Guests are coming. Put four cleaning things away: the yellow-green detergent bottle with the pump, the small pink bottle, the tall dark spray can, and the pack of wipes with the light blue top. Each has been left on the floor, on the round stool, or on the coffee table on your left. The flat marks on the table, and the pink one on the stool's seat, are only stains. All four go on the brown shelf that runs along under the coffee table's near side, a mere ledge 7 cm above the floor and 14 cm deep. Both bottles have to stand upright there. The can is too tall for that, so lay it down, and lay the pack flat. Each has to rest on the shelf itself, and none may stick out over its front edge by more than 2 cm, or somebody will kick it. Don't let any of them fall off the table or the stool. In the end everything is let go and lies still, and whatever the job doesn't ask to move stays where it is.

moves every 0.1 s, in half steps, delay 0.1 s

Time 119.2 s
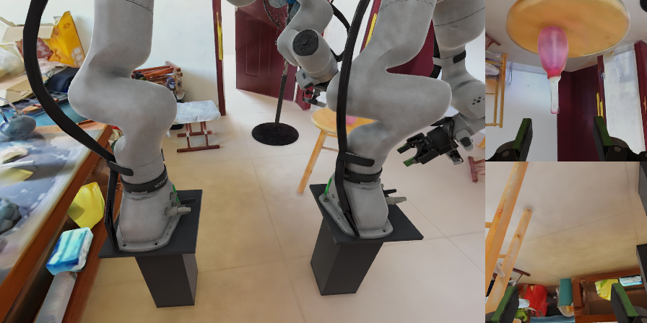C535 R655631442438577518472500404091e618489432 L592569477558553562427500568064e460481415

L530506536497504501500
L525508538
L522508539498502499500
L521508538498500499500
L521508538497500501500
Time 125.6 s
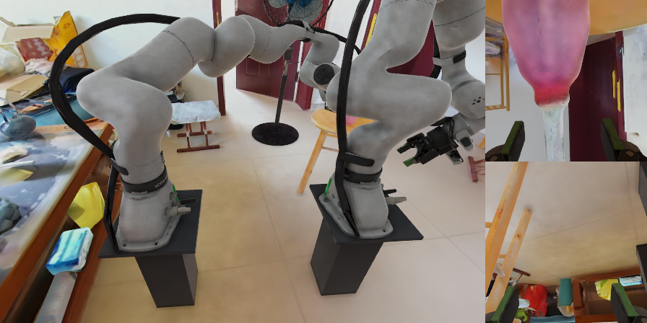C535 R655631442438577518472500404091e618489432 L628584512568538563432500573077e485530436

L492506516
L492506516
L491506513
L493506510
L494504508
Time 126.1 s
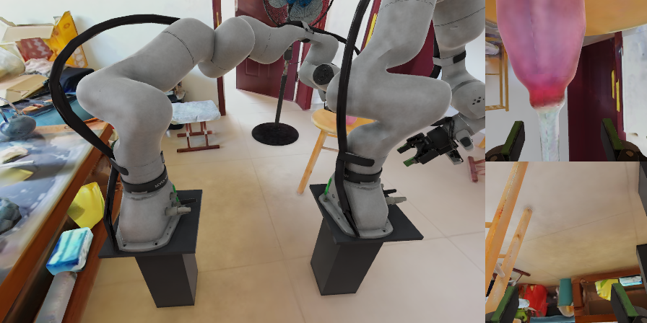C535 R655631442438577518472500404091e618489432 L628585513567538564431500573077e485530436

L496504507
L496504507
L502496492500498500460
L509490478500498500460
L509490478500498500460
L507492483500498500460
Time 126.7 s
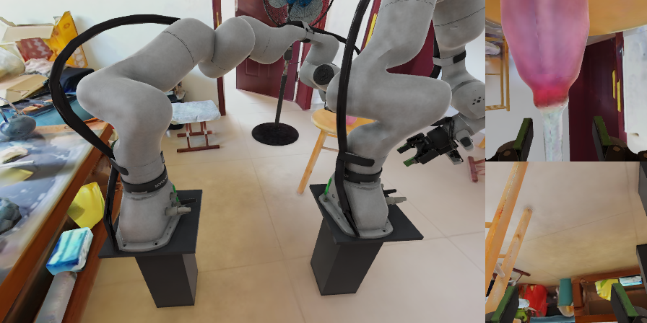C535 R655631442438577518472500404091e618489432 L629584511568538563432500573052e486530436

L498494495502496501460
L492494503502496501460
L491494504502494501469
L490494506502494501470
L487466502502494501470
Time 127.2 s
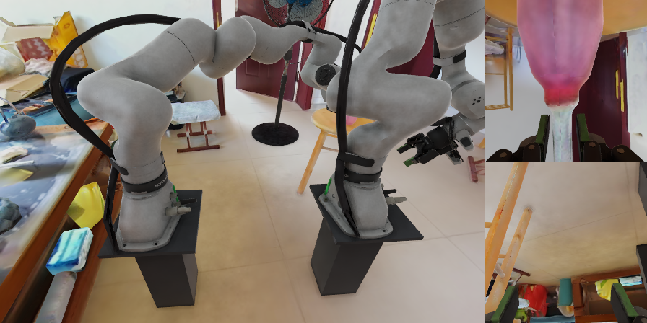C535 R655631442438577518472500404091e618489432 L630584509569538562433500574031e486528435

L486438501
L458416476
L431404450
L430426452
L435452465501494503490
L447478481501494503490
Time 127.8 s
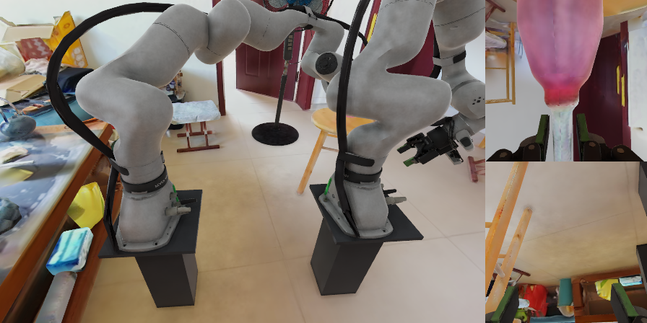C535 R655631442438577518472500404091e618489432 L628573505569537562433501574031e482519435

L459494492499492502490
L470498498499492502490
L475494500500492500490
L479488500501494498490
L478484502501494498490
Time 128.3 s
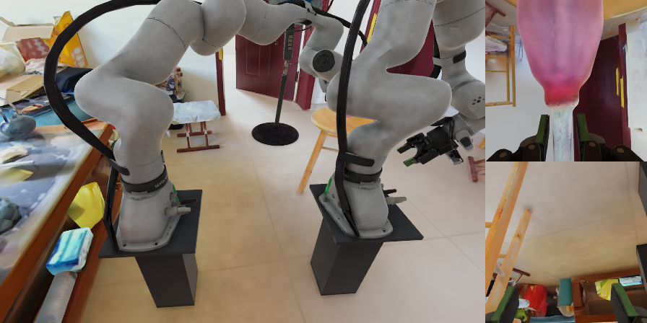C535 R655631442438577518472500404091e618489432 L624573503568539562433500574031e479513434

L478482502501494498490
L480482503501494498490
L481482501501494498490
L482482500501494498490
L482482500501494498490
L451484494501486498490
L421486490501480498490
L395486485503474499490
L402482484504478497490
L390480481504478497490
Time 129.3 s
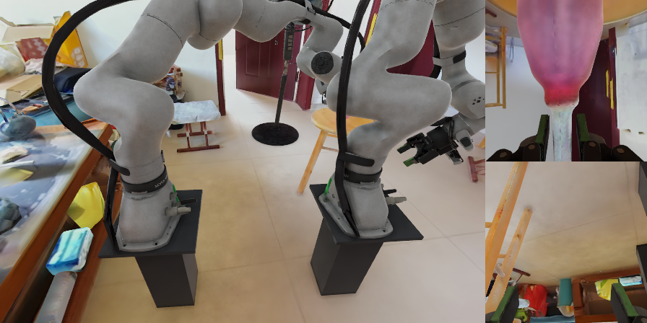C535 R655631442438577518472500404091e618489432 L617575503563539567427500569031e476508433

L384482479504476497490
L374484477504472497490
L391484479505476498490
L389482475505476498490
L384482475505476498490
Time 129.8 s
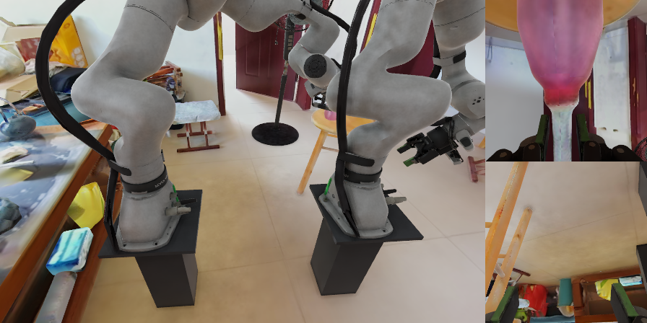C535 R655631442438577518472500404091e618489432 L604575501556539573421501561031e470497429

L373484476505472498490
L390484478504476497490
L385484478504474497490
L381486478504474497490
L372488477504472497490
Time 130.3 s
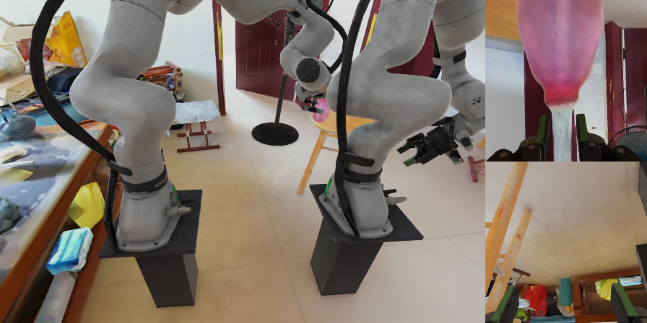C535 R655631442438577518472500404091e618489432 L589576499547539579414501551031e465489423

L391488479505476498490
L389490480505474498490
L386492480505474498490
L376496482506472497490
L393492484506476497490
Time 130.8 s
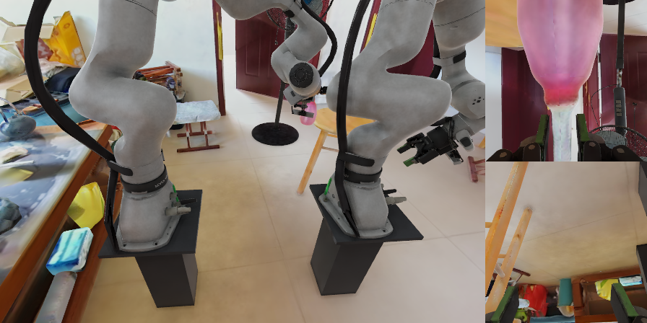C535 R655631442438577518472500404091e618489432 L574579497537539584408500540031e461483417

L390494485506476497490
L388498486505474498490
L379502486505472498490
L396498488507476499490
L395500490508476497490
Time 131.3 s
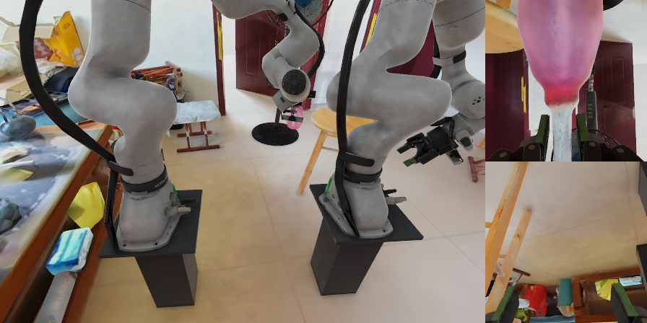C535 R655631442438577518472500404091e618489432 L558583496526540588404501528031e458479413

L392504490508476497490
L382510492508474497490
L398504491508478497490
L396506495507476499490
L394508496508476497490
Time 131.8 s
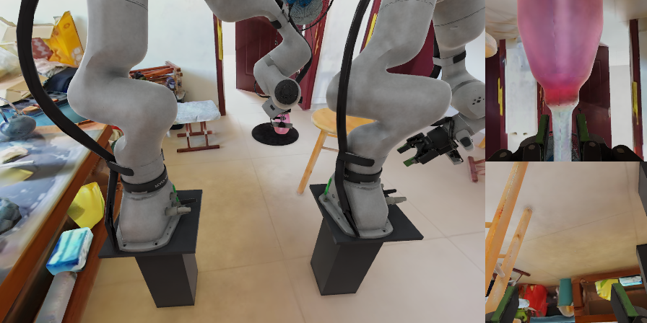C535 R655631442438577518472500404091e618489432 L544589495515539591401501516031e457478411

L386514497508472497490
L403508496508478497490
L403510496507478499490
L402512498507476499490
L392518499507474499490
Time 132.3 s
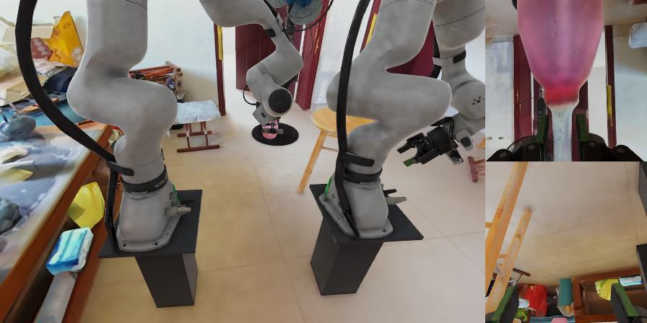C535 R655631442438577518472500404091e618489432 L530595496504539592400501504031e456478411

L408514499507478499490e499492486
L406520498505478498490e500496491
L406522498507476499490
L401526495507474499490
L420520494507478499490
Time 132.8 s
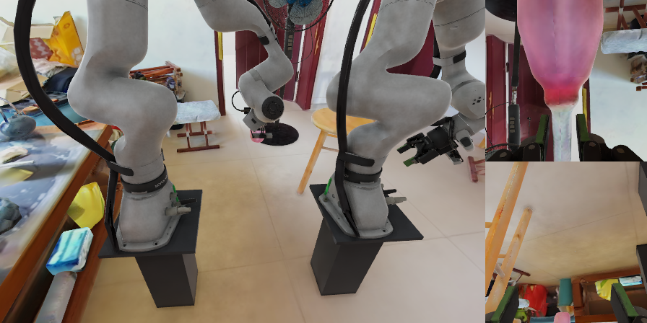C535 R655631442438577518472500404091e618489432 L515601497492539592400501491031e456478412

L418524493507478499490
L413524493507476499490
L404528494507474499490
L417520495507478499490
L414522495507478499490
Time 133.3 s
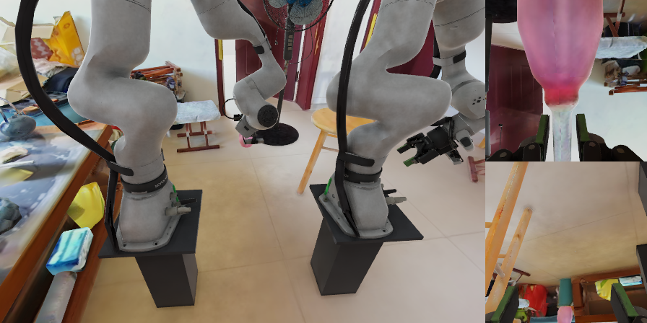C535 R655631442438577518472500404091e618489432 L500609498479539590403501477031e457481416

L410524495507478499490
L401528495506474501490
L415522494506478501490
L414524495506478501490
L410526495506476501490
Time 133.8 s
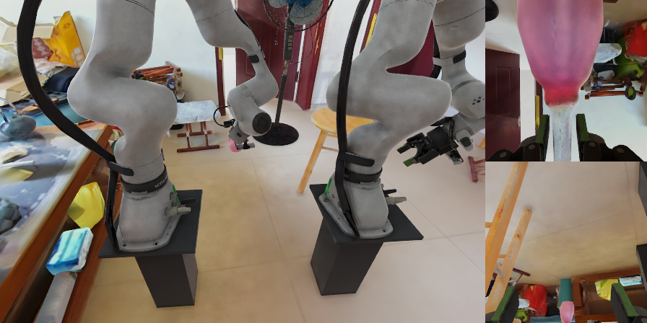C535 R655631442438577518472500404091e618489432 L487616498469539587406501466031e457484421

L401528495506474501490
L417522495506478501490
L414522495506478501490
L412524494506478501490
L405528495507474499490
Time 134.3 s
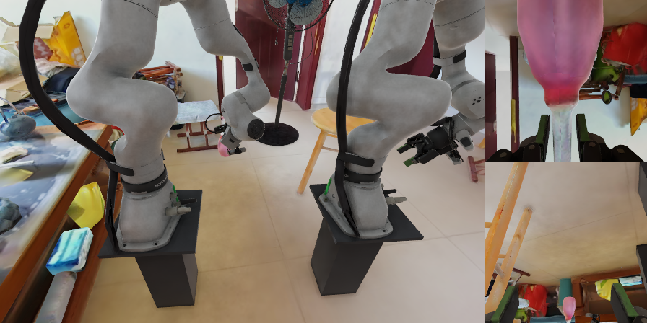C535 R655631442438577518472500404091e618489432 L473623499458538582411501454031e457488427

L420520496506478501490
L419522495504478500490
L416524496506476501490
L407526496506474501490
L420520496506478501490
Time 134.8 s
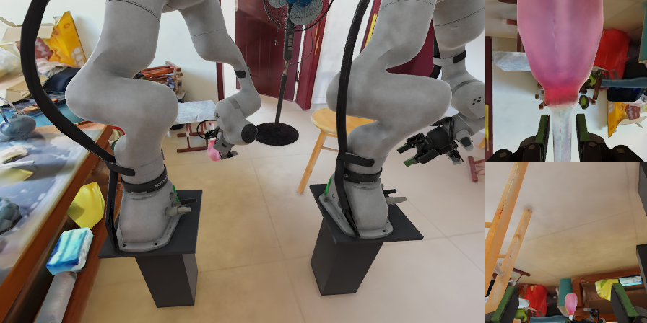C535 R655631442438577518472500404091e618489432 L460629499450538577417502445031e455491431

L419522495506478501490
L417524495506478501490
L408526494506476501490e491524525
L424520494506480501490e494520520
L422522493504478500490
